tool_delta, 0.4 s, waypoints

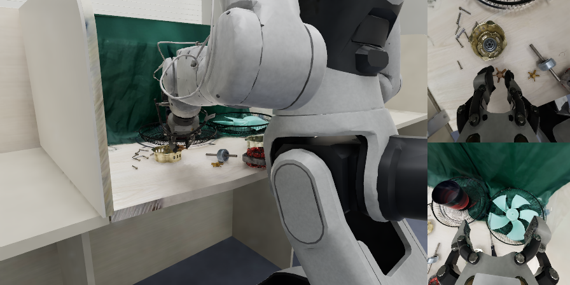R 112 80 1178, -62 56 55, 66 -2 75, 120. L -90 227 782, -15 79 60, 97 0 24, 21. Camera 298, 0 27 96, 100 -1 0

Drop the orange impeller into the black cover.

L664544540498513502479
